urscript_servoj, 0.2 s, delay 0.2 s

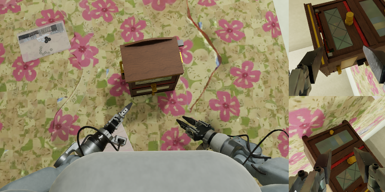R joints -69 29 -32 93 -112 -20 12, 279 -146 134, 58 66 -48, -43 75 51, 36. L joints 74 -40 29 -99 71 22 -25, 317 61 215, 76 -61 -23, -5 30 -95, 59. Camera 97 6 1200, 26 0 -97, -2 -100 0
servoj([-1.2012, 0.5138, -0.5597, 1.6280, -1.9502, -0.3476, 0.2015]) # right
rq_move(164) # right
servoj([1.2841, -0.6934, 0.5042, -1.7194, 1.2348, 0.3885, -0.4358]) # left
rq_move(106) # left

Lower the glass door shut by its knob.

servoj([1.2858, -0.6911, 0.5031, -1.7187, 1.2342, 0.3901, -0.4356]) # left
rq_move(104) # left
